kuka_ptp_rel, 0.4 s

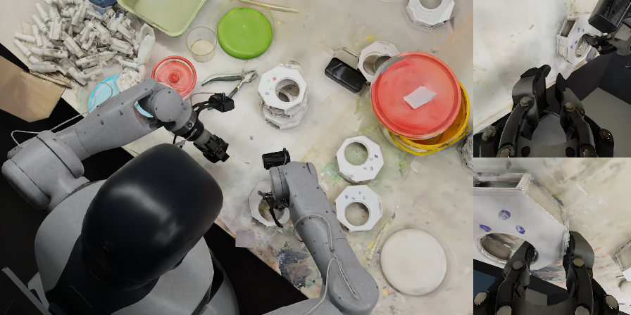R joints -10 -64 -19 -87 -13 12 70, 353 -114 27, -6 -8 -100, 83 -55 0, 39. L joints 88 -69 -78 -111 25 22 -74, 315 86 106, 15 -68 -72, 7 -72 69, 6. Camera 96 -185 1858, 13 14 -98, 71 -70 0

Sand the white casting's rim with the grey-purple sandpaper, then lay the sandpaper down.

R: PTP_REL {A1 1.23, A2 -1.54, A3 -2.29, A4 2.22, A5 2.19, A6 -0.81, A7 -1.93}
R: GRIP(0.0)
L: GRIP(7.0)
